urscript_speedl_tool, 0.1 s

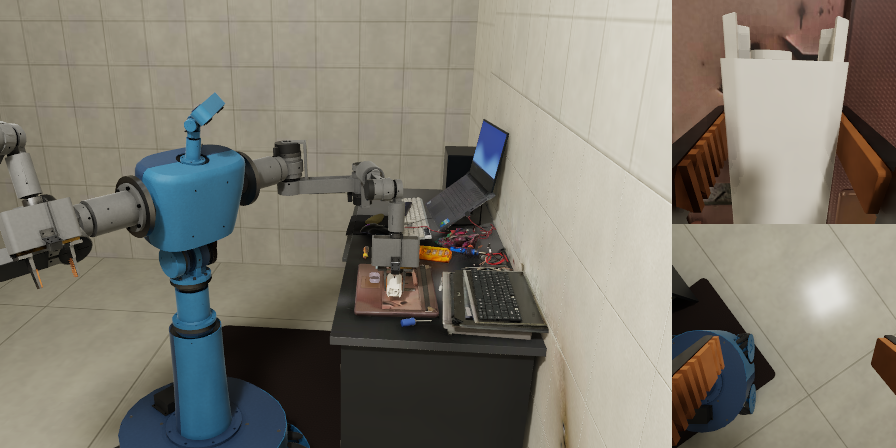R -568 513 1094, 28 93 -25, -67 0 -74, 68. L 172 773 1581, -1 99 -12, -100 0 7, 43. Base. Head 36 52. Camera 834, 0 34 94, 100 0 0

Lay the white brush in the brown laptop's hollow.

speedl(in_tool([0.000, 0.000, 0.000, 0.00, 0.00, 0.00]), a=5) # right
rq_move(0) # right
speedl(in_tool([-0.006, -0.002, 0.032, 0.00, 0.00, 0.00]), a=5) # left
rq_move(135) # left
set_base([0.000, 0.000, 0.00])
set_head([0.00, 0.00])
